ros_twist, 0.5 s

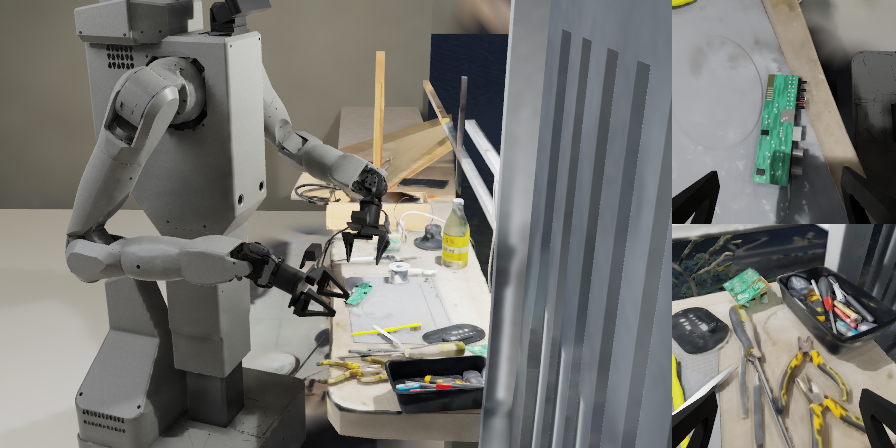R 453 -229 138, 94 4 -34, 3 -100 -4, 89. L 393 128 91, 6 -60 -80, -100 -6 -3, 74. Camera 977 -1649 872, -33 88 -34, 94 35 0

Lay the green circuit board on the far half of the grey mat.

right_twist: {linear: {x: 0.000, y: 0.000, z: 0.000}, angular: {x: 0.00, y: 0.00, z: 0.00}}
right_gripper: {position: 0.089}
left_twist: {linear: {x: -0.004, y: -0.018, z: -0.037}, angular: {x: 0.05, y: 0.04, z: -0.14}}
left_gripper: {position: 0.070}
